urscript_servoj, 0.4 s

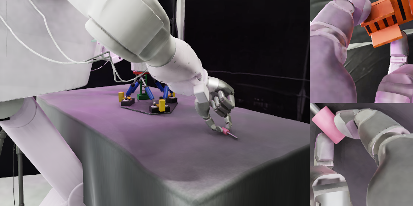R joints 18 -61 49 101 -138 30 -34, 403 -392 10, 0 -47 -88, -96 23 -13, 12, tips -45 -88 191, -45 -106 192, -27 -78 95, -8 -80 90, 11 -87 79. L joints 50 -47 41 70 -53 39 14, 482 145 220, -35 -94 -7, 86 -29 -42, 30, tips -51 76 193, -51 118 195, -30 81 94, -8 84 90, 10 90 79. Camera -225 -891 267, 58 78 -22, 80 -60 0
servoj([0.3195, -1.0596, 0.8623, 1.7604, -2.4067, 0.5221, -0.5965]) # right
rq_move(224) # right
set_thumb([-0.045, -0.088, 0.191]) # right
set_index([-0.045, -0.106, 0.192]) # right
set_middle([-0.027, -0.078, 0.095]) # right
set_ring([-0.008, -0.080, 0.090]) # right
set_little([0.011, -0.087, 0.079]) # right
servoj([0.8650, -0.8167, 0.7160, 1.2278, -0.9171, 0.6756, 0.2485]) # left
rq_move(174) # left
set_thumb([-0.051, 0.076, 0.193]) # left
set_index([-0.051, 0.118, 0.195]) # left
set_middle([-0.030, 0.081, 0.094]) # left
set_ring([-0.008, 0.084, 0.090]) # left
set_little([0.010, 0.090, 0.079]) # left

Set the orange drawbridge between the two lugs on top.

rq_move(255) # right
set_thumb([-0.046, -0.087, 0.192]) # right
servoj([0.8712, -0.8212, 0.7136, 1.2291, -0.8711, 0.6966, 0.1760]) # left
rq_move(255) # left
set_thumb([-0.051, 0.076, 0.194]) # left
